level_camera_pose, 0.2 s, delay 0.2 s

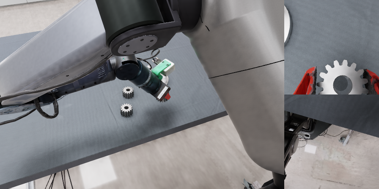R 360 396 678, 13 94 -31, 77 10 63, 98. L 69 511 585, 51 77 39, 62 -2 -78, 42. Camera 579, 0 66 75, 100 0 0
R590599419513594469577510563098 L517628396551577539562498422042

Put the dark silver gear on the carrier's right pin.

L519629424533578554585500448000
